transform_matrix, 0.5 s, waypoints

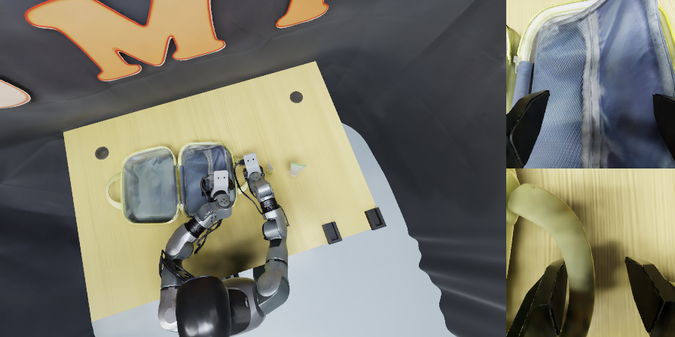R 417 -187 35, 55 1 -83, -1 -100 -2, 44. L 395 -40 124, 75 8 -66, -16 -94 -30, 82. Camera 193 -139 1057, 21 -5 -98, -26 -97 0
right matrix: 0.832 -0.010 0.554 0.417 -0.018 -1.000 0.009 -0.187 0.554 -0.017 -0.832 0.035; gripper: 0.044
left matrix: 0.642 -0.160 0.750 0.395 -0.328 -0.941 0.079 -0.040 0.693 -0.297 -0.656 0.124; gripper: 0.082

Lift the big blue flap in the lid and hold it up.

right matrix: 0.837 -0.020 0.547 0.415 -0.018 -1.000 -0.009 -0.182 0.547 -0.002 -0.837 0.040
left matrix: 0.500 -0.301 0.812 0.409 -0.315 -0.937 -0.153 0.022 0.807 -0.179 -0.563 0.208
